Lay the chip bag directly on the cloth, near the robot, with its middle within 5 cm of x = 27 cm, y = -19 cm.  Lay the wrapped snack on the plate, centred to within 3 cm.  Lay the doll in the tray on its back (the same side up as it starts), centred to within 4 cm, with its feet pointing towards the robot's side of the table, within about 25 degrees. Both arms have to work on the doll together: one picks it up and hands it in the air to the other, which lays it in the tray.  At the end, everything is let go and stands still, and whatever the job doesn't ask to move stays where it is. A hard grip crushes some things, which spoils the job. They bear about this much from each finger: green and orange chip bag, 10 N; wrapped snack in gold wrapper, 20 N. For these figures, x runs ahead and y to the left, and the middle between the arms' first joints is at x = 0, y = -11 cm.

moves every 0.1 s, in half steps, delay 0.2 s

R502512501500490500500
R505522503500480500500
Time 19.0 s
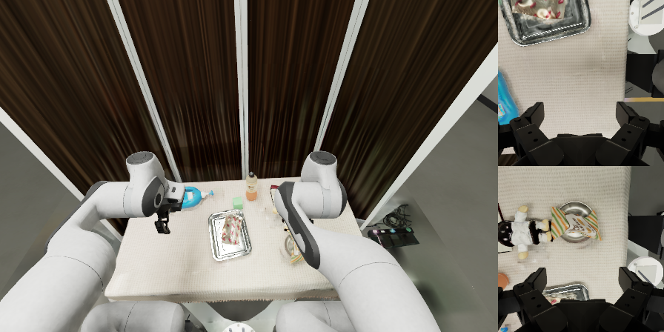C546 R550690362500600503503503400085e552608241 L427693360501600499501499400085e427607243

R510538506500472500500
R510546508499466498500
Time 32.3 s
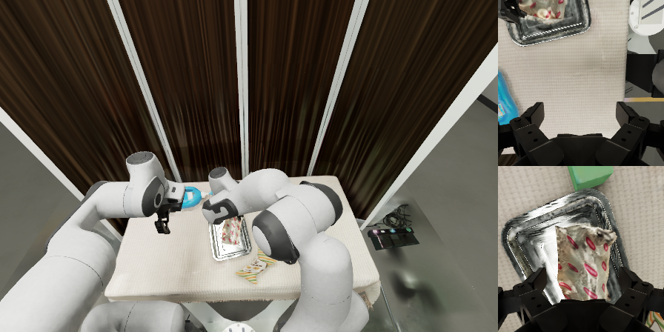C546 R478744395508600500599492488085e529613317 L427693360501600499501499400085e427607243

hold
hold
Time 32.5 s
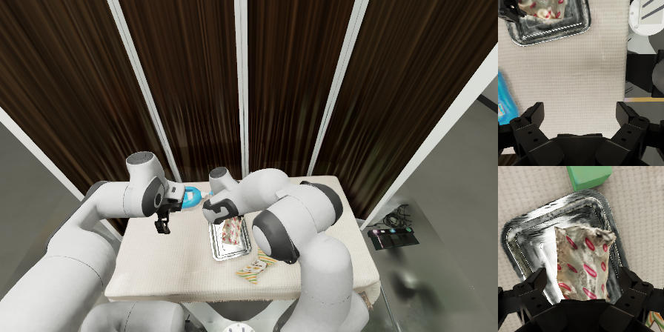C546 R478744395508600500599492488085e529613317 L427693360501600499501499400085e427607243

hold
R502522499
R506544498499500498500
R506560500
R505556503
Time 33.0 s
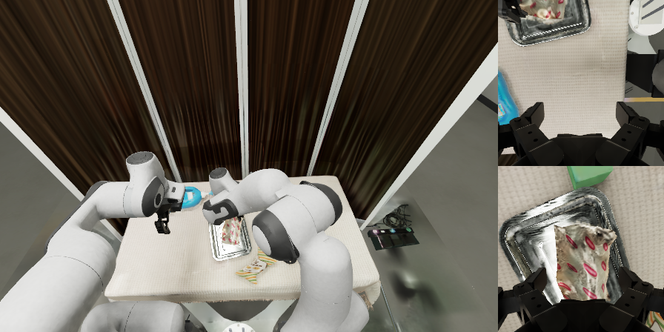C546 R479748394508600499599491488085e528614318 L427693360501600499501499400085e427607243

R503538503
R503530503
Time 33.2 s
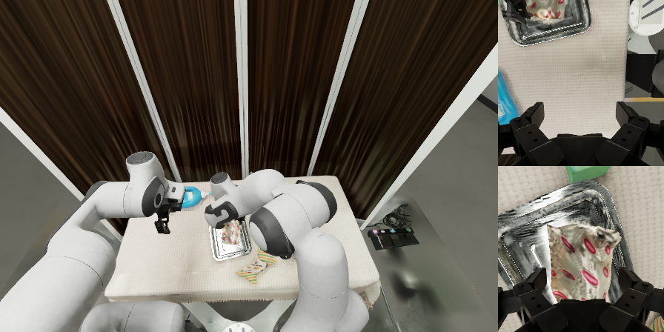C546 R479753394509600499599491488085e527616321 L427693360501600499501499400085e427607243

R503530503
R501532502
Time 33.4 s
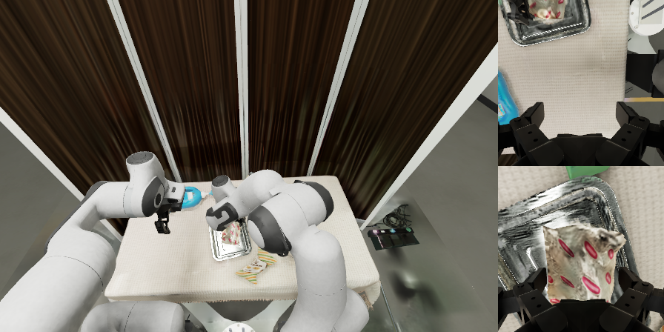C546 R480757394509600499599491488085e526617322 L427693360501600499501499400085e427607243

R501520502
R499506502
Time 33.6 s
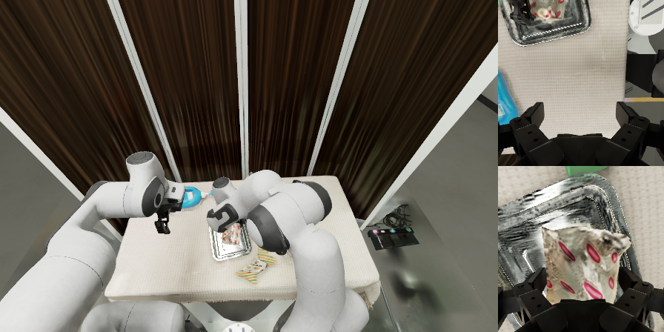C546 R480760394509600499599491488085e525618324 L427693360501600499501499400085e427607243

R499498504499500498492
R499498502499500498492
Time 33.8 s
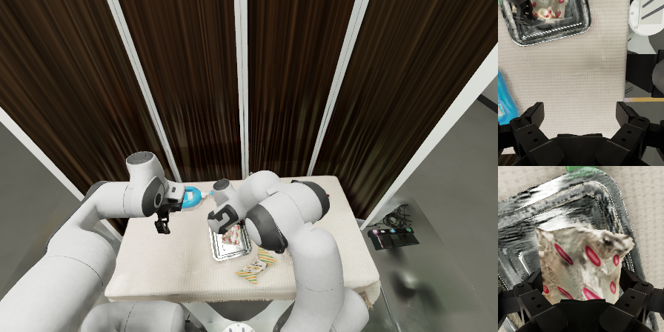C546 R480761394509600499599491488085e525619325 L427693360501600499501499400085e427607243

R499500502499500498495
hold
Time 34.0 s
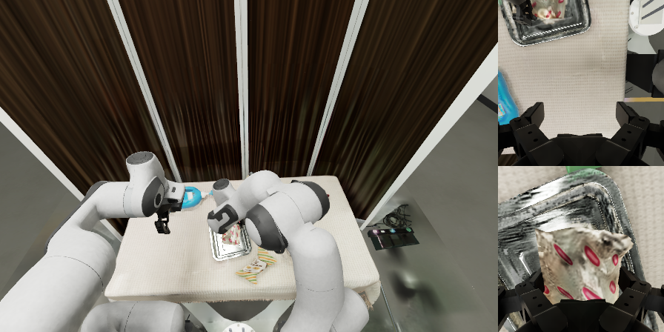C546 R480761394509600499599491488079e525619325 L427693360501600499501499400085e427607243

R501478502
R501452502
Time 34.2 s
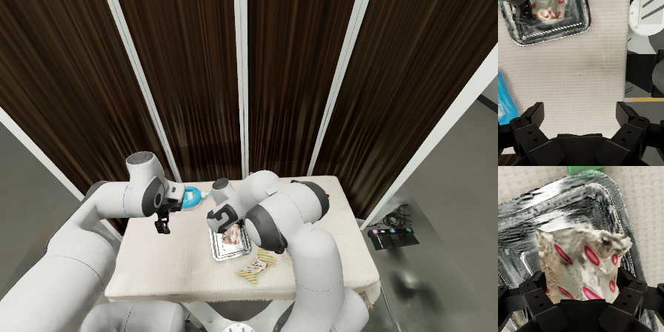C546 R480761394509600499599491488077e525619325 L427693360501600499501499400085e427607243

R506412498
R508392492
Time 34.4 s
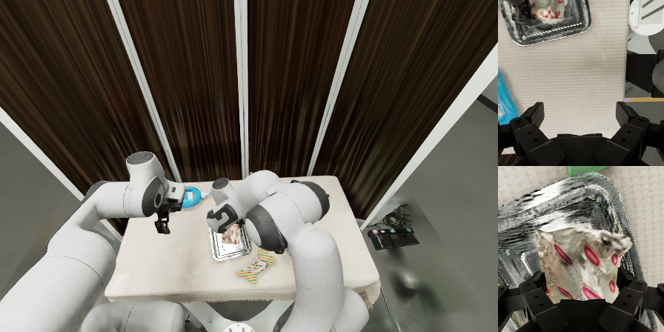C546 R480759394510600499599490488077e525618323 L427693360501600499501499400085e427607243

R527414486
R541444482
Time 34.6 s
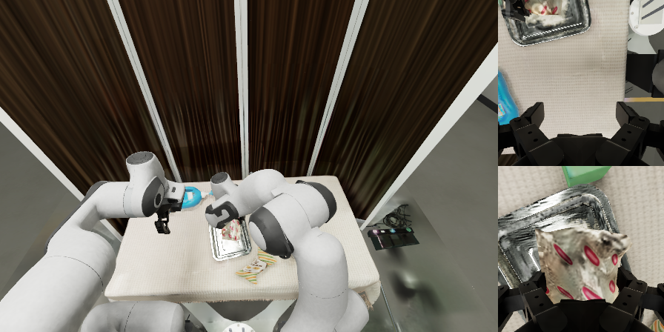C546 R481746394510600500599490488077e529613317 L427693360501600499501499400085e427607243

R530484488
R507496494
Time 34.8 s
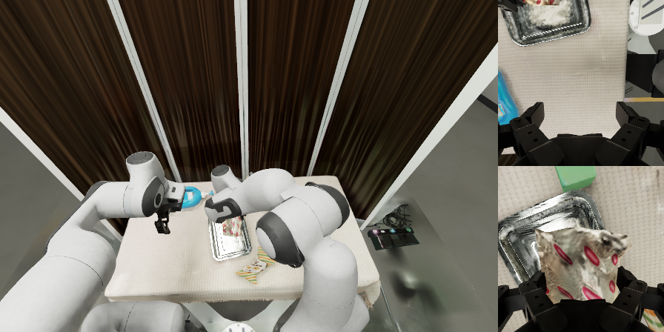C546 R484740393510599499599490488077e532610313 L427693360501600499501499400085e427607243

R491500498
R496500499
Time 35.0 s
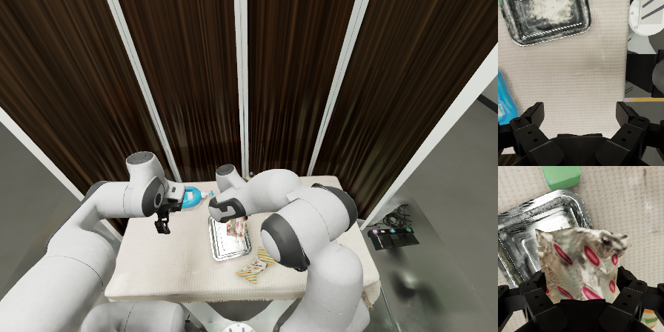C546 R487739392510599499599490488077e533609311 L427693360501600499501499400085e427607243

hold
hold
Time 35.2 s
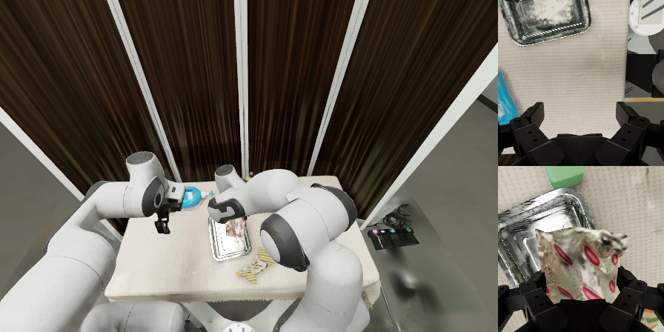C546 R486739392510600499599490488077e533609311 L427693360501600499501499400085e427607243

hold
hold
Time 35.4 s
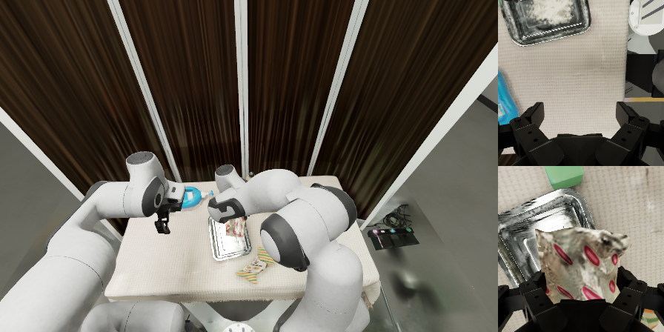C546 R486739392510600499599490488077e533609311 L427693360501600499501499400085e427607243

R525500493500506500500
R552500486501510502500
R573498480501512502500
R571496478502512501500
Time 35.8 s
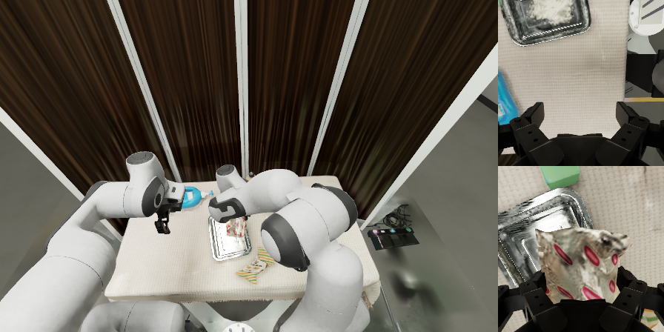C546 R489739392510600498598490485077e534608311 L427693360501600499501499400085e427607243

R566496477500512500500
R538498487500508500500
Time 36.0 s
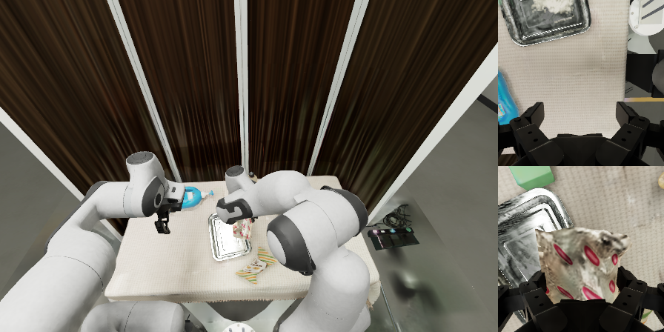C546 R497739390509600498598491480077e537606308 L427693360501600499501499400085e427607243

R540498489501508502500
R550498484502510501500
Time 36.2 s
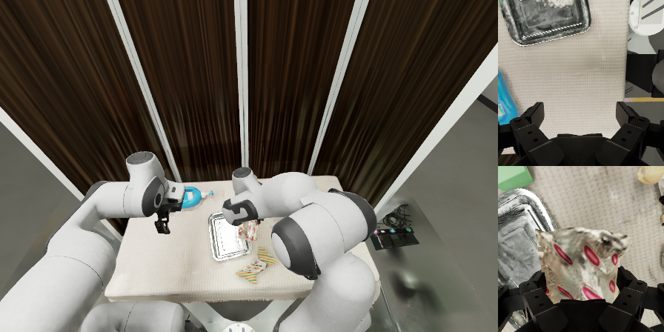C546 R503739388509600497597491476077e539605305 L427693360501600499501499400085e427607243

R575498477502512499500
R546496485502506499500
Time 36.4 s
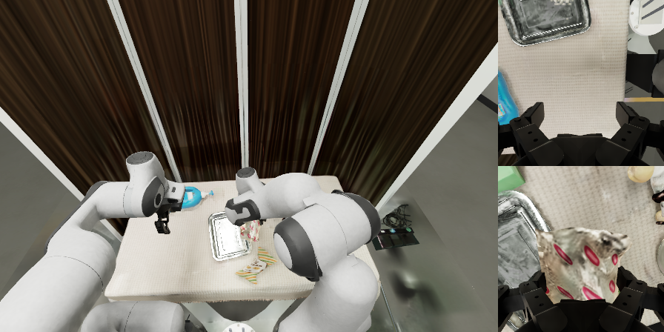C546 R507739387508600497596491473077e541604304 L427693360501600499501499400085e427607243

R538498487500506500500
R550500484500510500500
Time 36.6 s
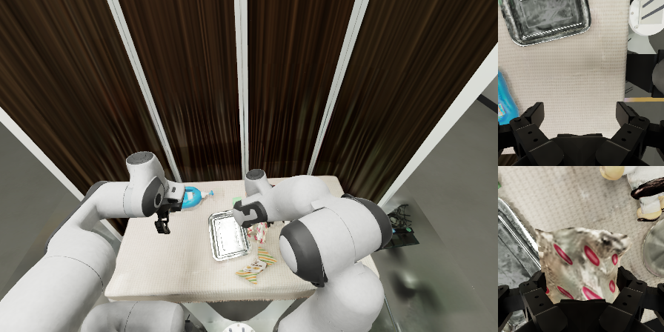C546 R515738385508600497595491469077e543603301 L427693360501600499501499400085e427607243

R575498479500512500500
R544496488502506501500
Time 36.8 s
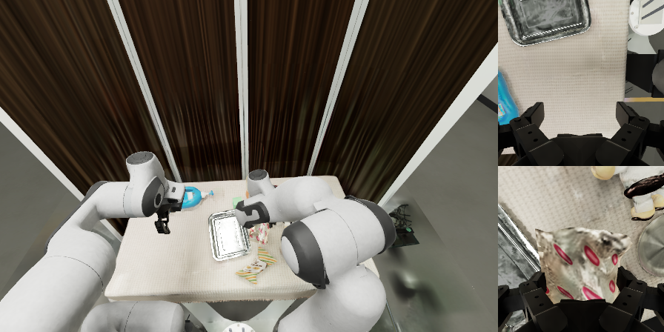C546 R518739384509600496594491467077e544602300 L427693360501600499501499400085e427607243

R536498488502506501500
R550500484502510499500
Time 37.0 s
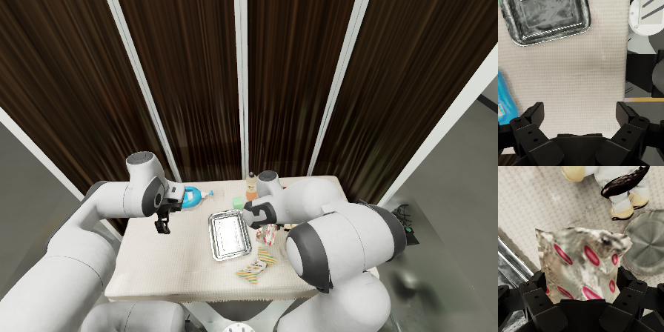C546 R526738382508600496592491463077e546602297 L427693360501600499501499400085e427607243

R575498479502514499500
R546496487502506499500
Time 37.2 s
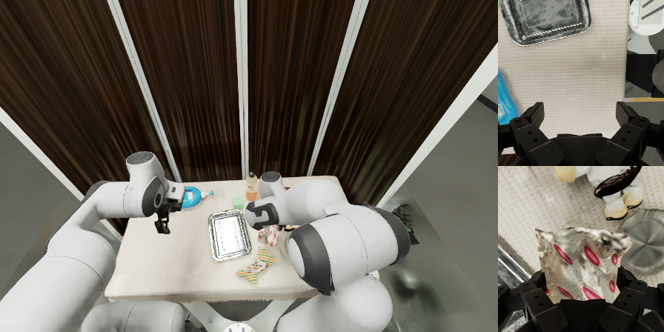C546 R529739381508600496591491460077e547601296 L427693360501600499501499400085e427607243

R536498486500506500500
R550500484500510500500
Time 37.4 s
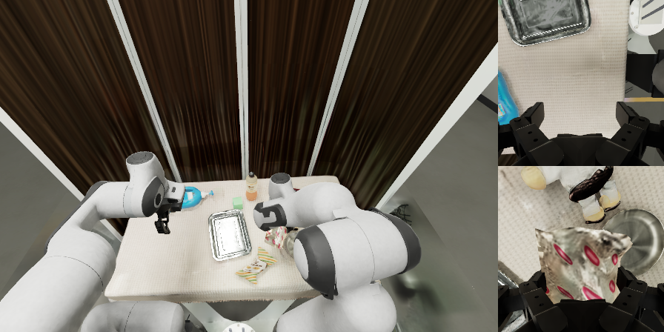C546 R537738379508600496589491456077e549601293 L427693360501600499501499400085e427607243

R575500479501512502500
R546496487502506501500
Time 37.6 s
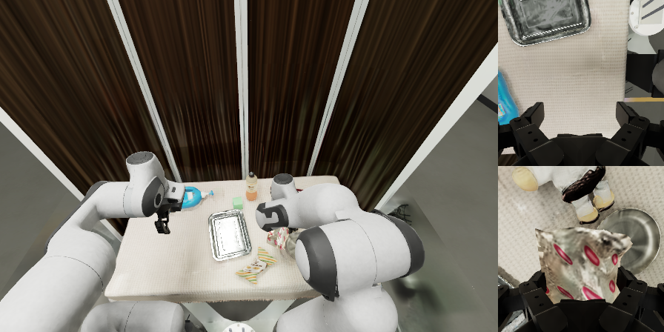C546 R542738378507600495587491452077e551600291 L427693360501600499501499400085e427607243

R536500486502508499500
R547502483500512500500
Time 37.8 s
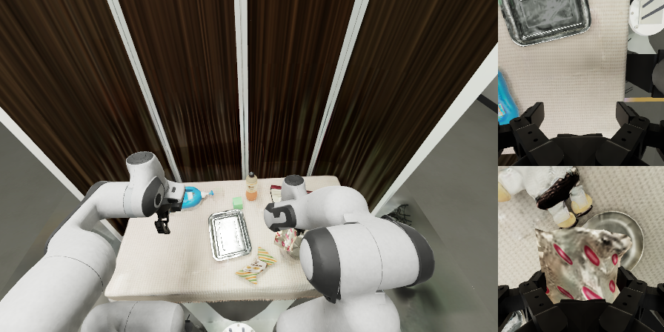C546 R548738377507600495586492450077e552600290 L427693360501600499501499400085e427607243

R575502479500512500500
R547498489
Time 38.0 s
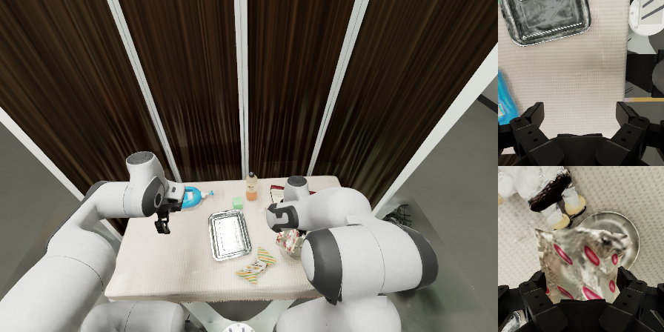C546 R551738375507600495584492447077e553600289 L427693360501600499501499400085e427607243

R525522491502504499500
R524546489502506499500
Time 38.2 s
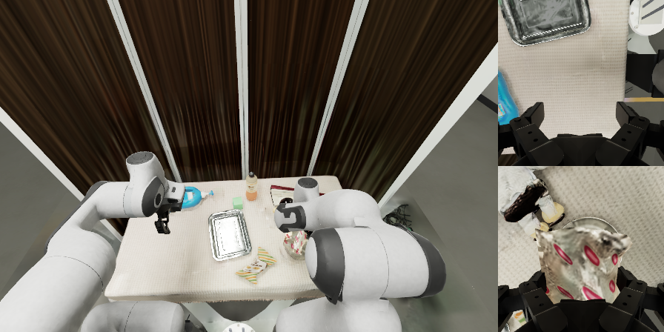C546 R560738373506600495582492443077e554600288 L427693360501600499501499400085e427607243

R544560486500508500500
R529562494
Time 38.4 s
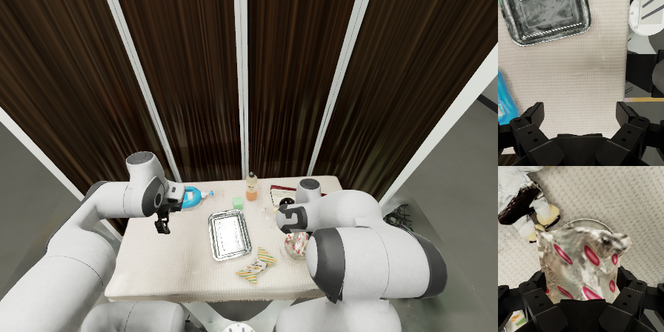C546 R561741373506600495581492442077e554600289 L427693360501600499501499400085e427607243

R504562501
R492546502
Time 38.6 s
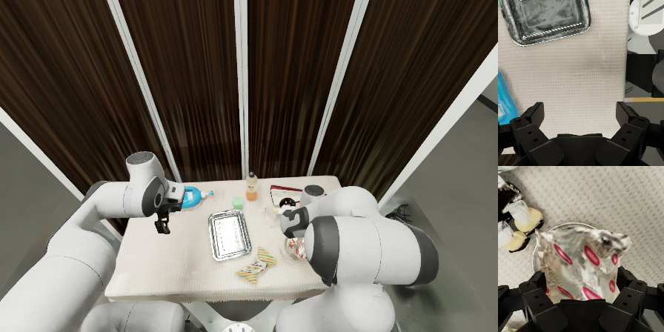C546 R566749371506600494579492440077e554602297 L427693360501600499501499400085e427607243

R497534503
R501524504
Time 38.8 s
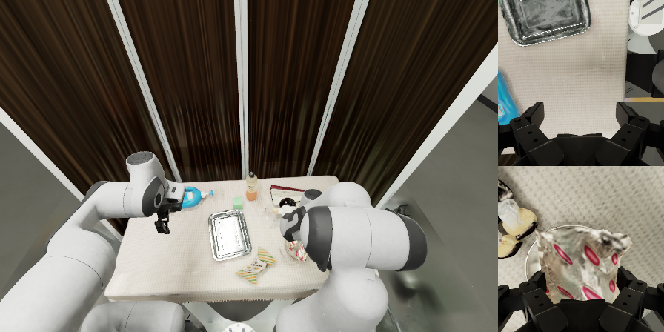C546 R565754371506600494579492440077e554603301 L427693360501600499501499400085e427607243

R500520500
R498510501
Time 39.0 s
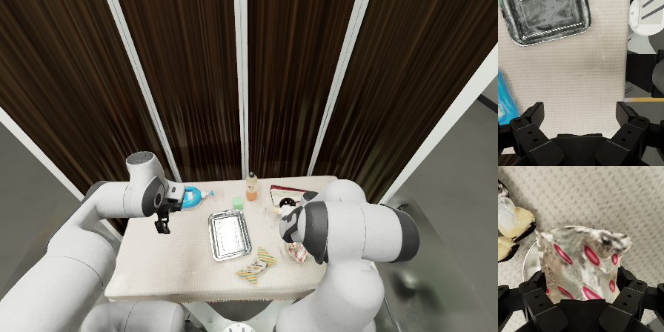C546 R565757371506600495579492440077e554604305 L427693360501600499501499400085e427607243

R499494502502500499508
R500494500500500500508
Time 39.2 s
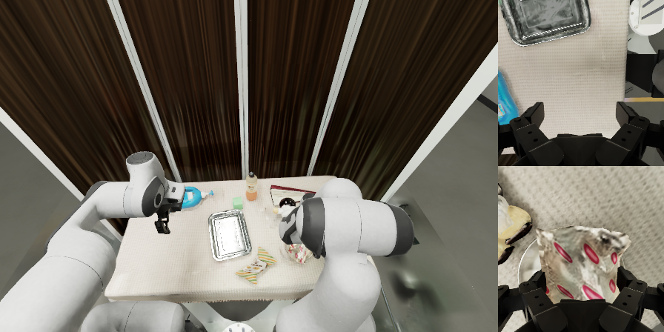C546 R565759371506600495579492440077e553605308 L427693360501600499501499400085e427607243

R499498496500500500505
hold
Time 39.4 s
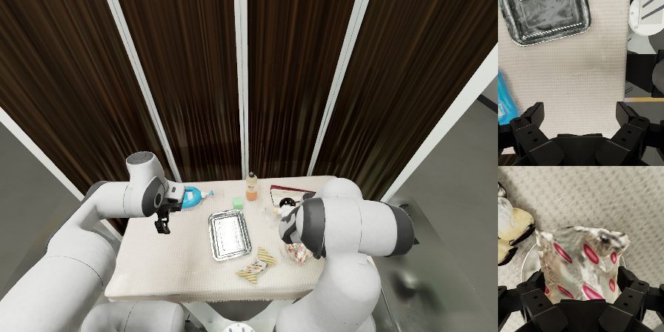C546 R565759372506600495579492440082e553605308 L427693360501600499501499400085e427607243

R498480501
R498460501
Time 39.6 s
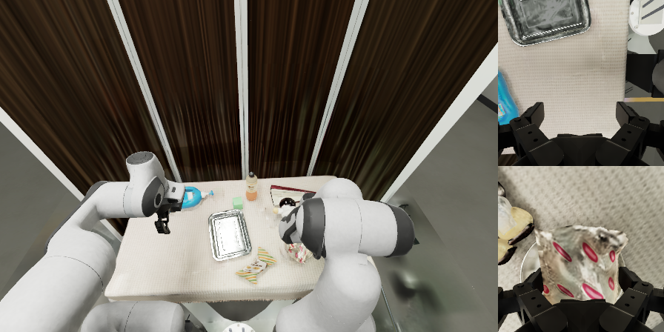C546 R565759372506600495579492440085e553605307 L427693360501600499501499400085e427607243

R497436503
R495426504
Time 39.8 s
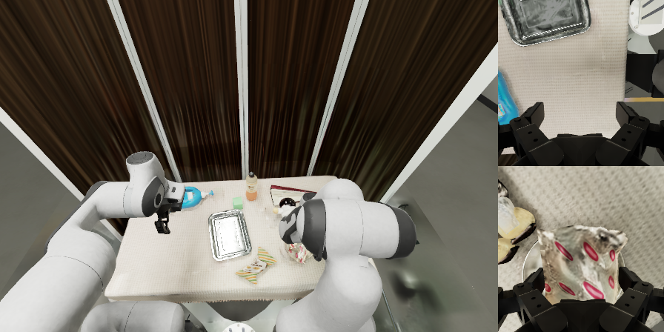C546 R565755372506600496579493440085e554603303 L427693360501600499501499400085e427607243

R490434515
R485442527
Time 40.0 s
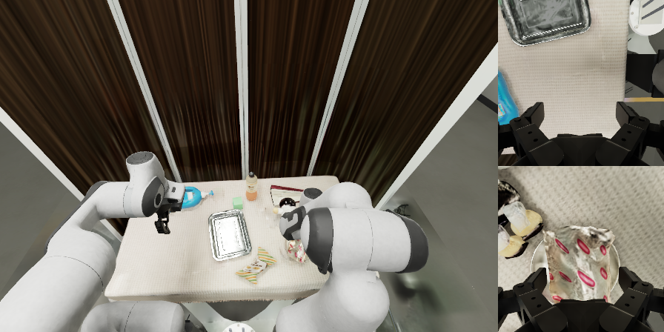C546 R565749372506600496579493440085e554602298 L427693360501600499501499400085e427607243

R489472522
R495494505
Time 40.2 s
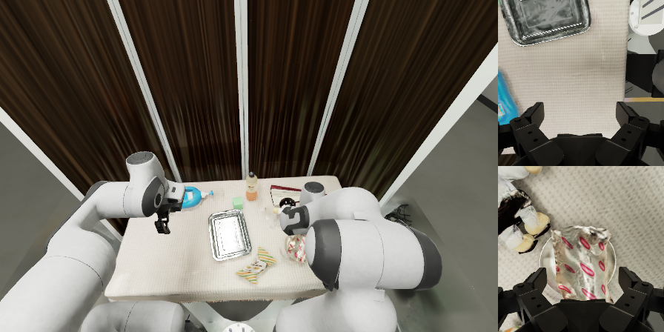C546 R564742374506600496579493440085e554600292 L427693360501600499501499400085e427607243

R501506496
hold
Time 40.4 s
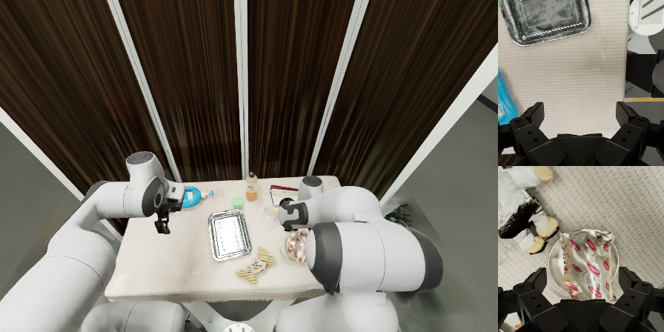C546 R563739376506600495579492440085e554600291 L427693360501600499501499400085e427607243

hold
hold
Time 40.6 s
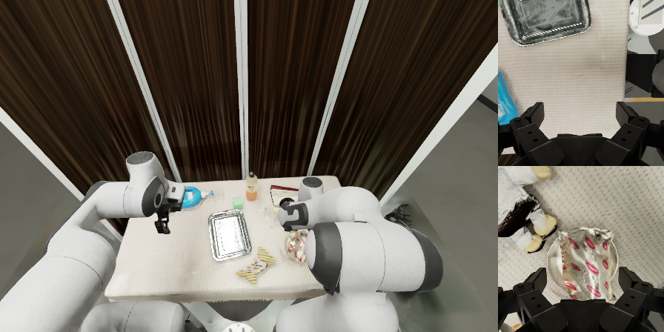C546 R563740376506600495579492440085e554600291 L427693360501600499501499400085e427607243

hold
R498502507504490499500
R495502512506482500500
R489502513510476499500
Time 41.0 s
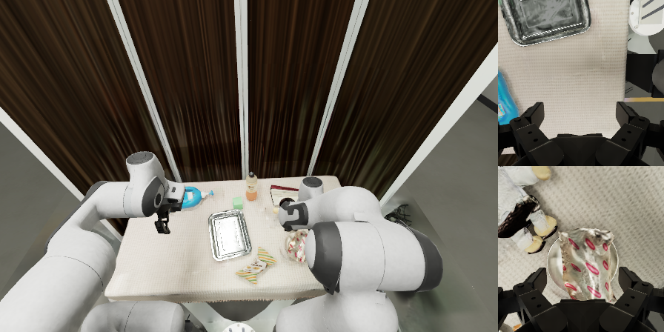C546 R563740376506600496580492441085e554600291 L427693360501600499501499400085e427607243

R488504516513470501500
R488504518513470501500
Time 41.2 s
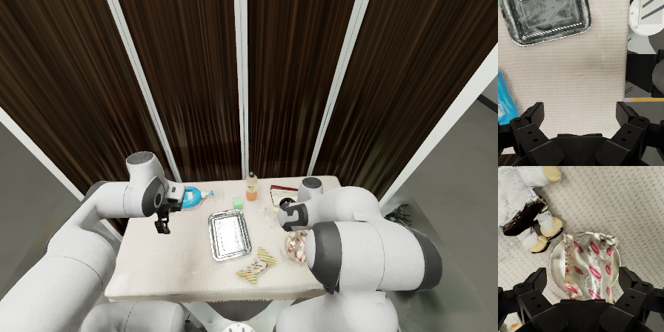C546 R562740378506600499585494447085e554600291 L427693360501600499501499400085e427607243

R490502517513470501500
R489502522513468501500
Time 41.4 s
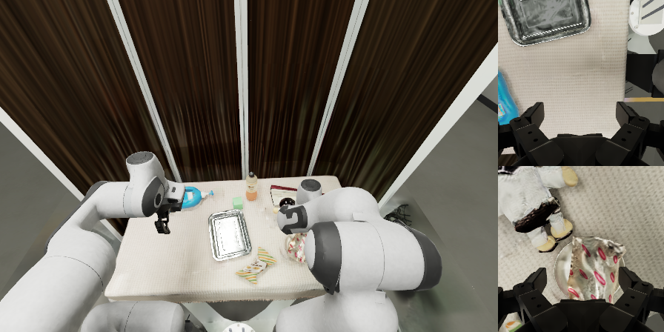C546 R561740380506600505590496457085e554600291 L427693360501600499501499400085e427607243

R487504520513468501500
R488504518513470501500
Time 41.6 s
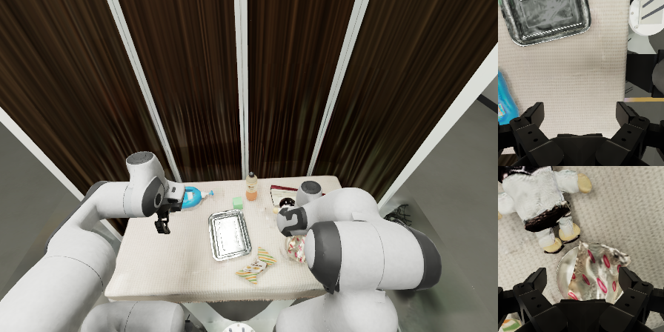C546 R560740382505599510595498469085e554600292 L427693360501600499501499400085e427607243

R490502517513472501500
R492502510508482500500
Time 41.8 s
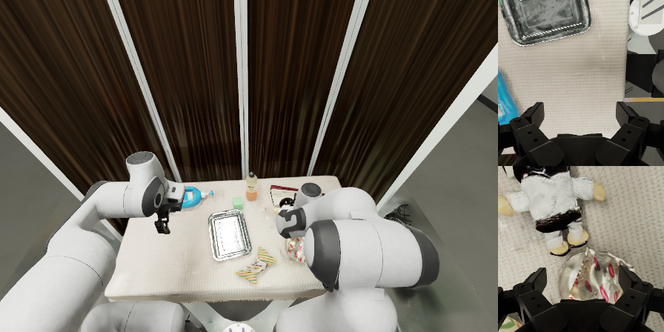C546 R559740385504599515598499480085e554600292 L427693360501600499501499400085e427607243

R494502508506486500500
R492502510506482500500
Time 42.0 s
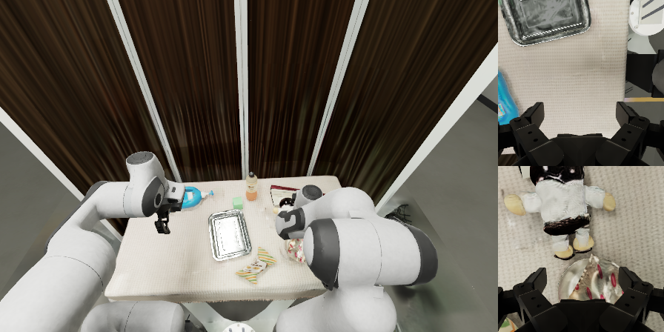C546 R558740386502598520599500490085e554601293 L427693360501600499501499400085e427607243

R491502511509480502500
R494504508504488501500
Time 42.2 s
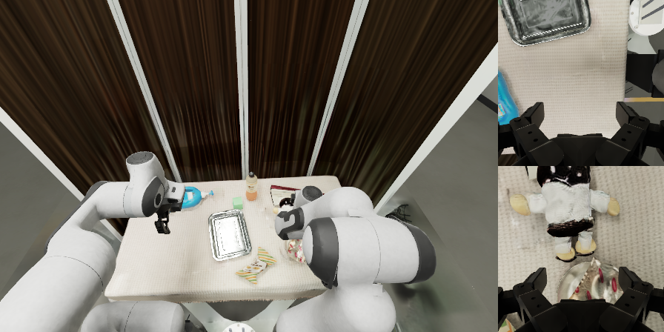C546 R557740387501598522600500496085e554601294 L427693360501600499501499400085e427607243

R494502508504488501500
R494500510506484500500
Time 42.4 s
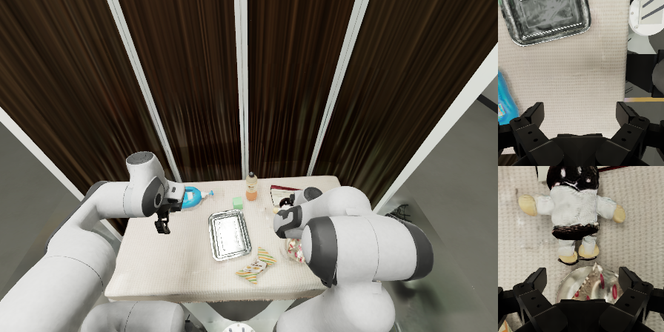C546 R556741388499597525600500502085e553601295 L427693360501600499501499400085e427607243

R494500508506490500500
R496502501
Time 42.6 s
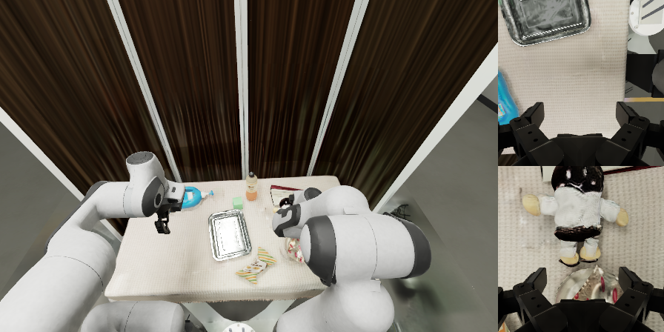C546 R556741389498596526600500507085e553601296 L427693360501600499501499400085e427607243

hold
hold
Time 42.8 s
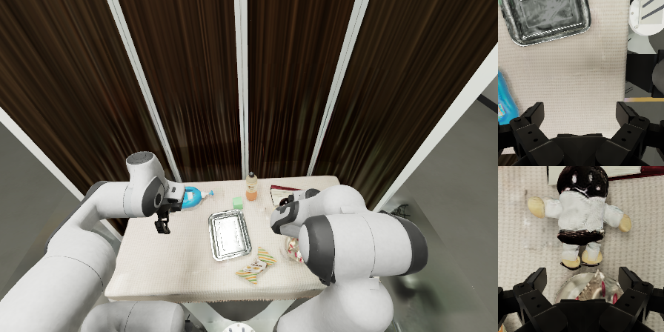C546 R555741390497596528599500510085e552601296 L427693360501600499501499400085e427607243

hold
R497526505502502501500
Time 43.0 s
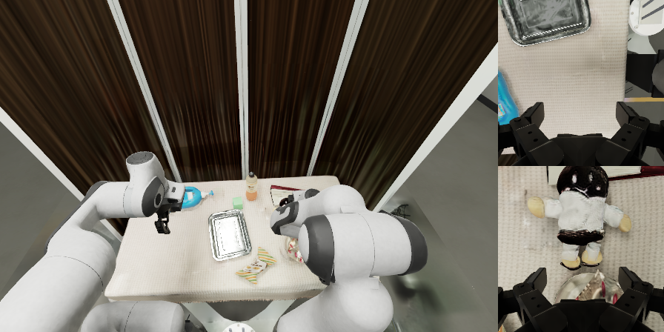C546 R555741390497596528599500510085e552601297 L427693360501600499501499400085e427607243

R497554513504504501500
R495578520506504500500e464538612
R495580526506506500500e491548617
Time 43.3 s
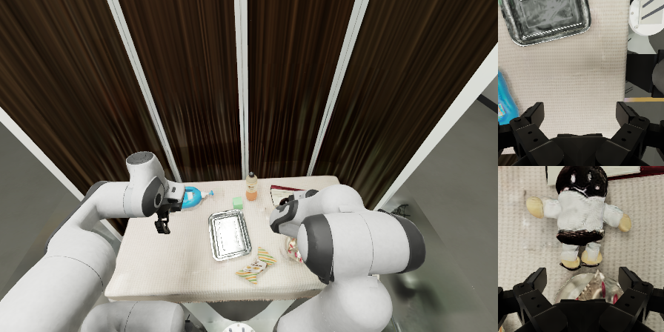C546 R556743390497596529600500509085e551602299 L427693360501600499501499400085e427607243

R497558518504504501500e513538586
R493544506e523528560
